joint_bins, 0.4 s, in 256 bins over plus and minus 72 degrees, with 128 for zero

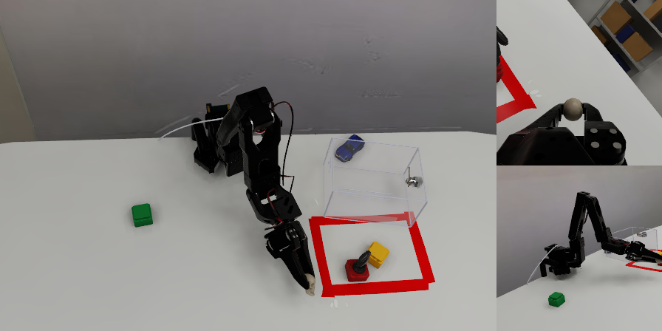R joints -16 20 58 -59 -46, 266 71 59, 91 26 -32, 41 -66 63, 18. Camera 528 -120 730, -58 18 -79, 22 97 6

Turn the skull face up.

128 150 119 113 71 9
